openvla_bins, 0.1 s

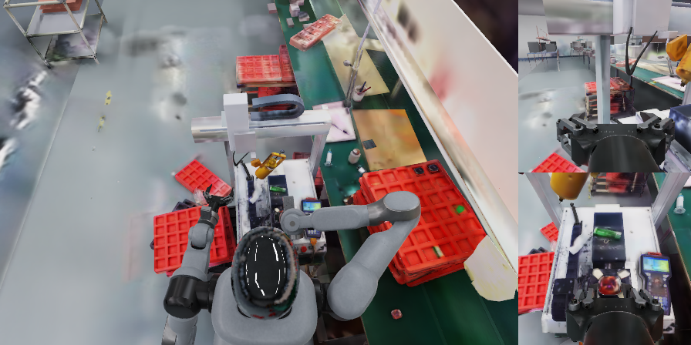R 107 186 1341, -4 4 100, 100 -7 4, 42. L -173 62 1413, 20 -66 72, 98 17 -11, 102. Camera 1407, -1 -53 -85

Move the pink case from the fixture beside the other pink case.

128 126 123 128 128 128 58 128 128 128 128 128 128 255
